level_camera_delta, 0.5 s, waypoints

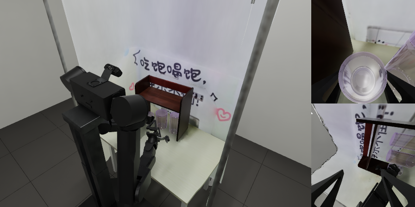R 4 794 912, 22 -33 92, 25 93 28, 90. L -53 984 1241, 38 37 85, 91 0 -41, 79. Camera 1050, 0 56 83, 100 0 0

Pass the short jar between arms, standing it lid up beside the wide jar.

R500500500500500500501 L498509503500500501459
